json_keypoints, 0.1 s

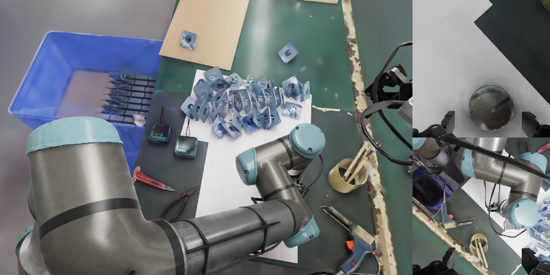R 387 -312 477, 4 -2 -100, 72 70 1, 87. L 432 -216 36, 0 1 -100, -69 -73 0, 88. Camera 126 -41 902, 44 7 -89, 15 -99 0
{"right": {"points": [382.6, -309.5, 597.4, 348.7, -349.8, 477.0, 425.3, -275.0, 478.0]}, "left": {"points": [432.2, -216.8, 155.5, 395.4, -255.3, 35.2, 469.4, -177.2, 35.8]}}

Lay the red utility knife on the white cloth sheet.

{"right": {"points": [382.7, -309.6, 597.3, 348.6, -350.0, 476.9, 425.6, -274.8, 477.9]}, "left": {"points": [430.2, -200.9, 180.0, 396.4, -242.0, 59.8, 464.2, -158.5, 60.3]}}
